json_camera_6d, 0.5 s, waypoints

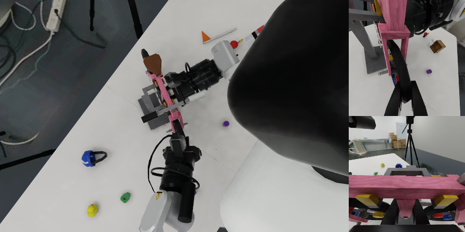R -31 -69 776, -86 44 27, -42 -90 15, 22. L 33 86 766, 16 -76 63, 95 -6 -31, 16. Camera 928, 0 -16 -99
{"right": {"position": [-0.031, -0.069, 0.776], "rotation": [-0.309, -0.015, -0.951, -0.415, -0.897, 0.149], "gripper": 0.022}, "left": {"position": [0.033, 0.086, 0.766], "rotation": [-0.269, -0.646, -0.714, 0.950, -0.057, -0.306], "gripper": 0.016}}

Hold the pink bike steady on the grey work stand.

{"right": {"position": [-0.031, -0.069, 0.777], "rotation": [-0.313, -0.023, -0.950, -0.414, -0.896, 0.158], "gripper": 0.037}, "left": {"position": [0.035, 0.083, 0.764], "rotation": [-0.274, -0.644, -0.715, 0.946, -0.047, -0.320], "gripper": 0.000}}
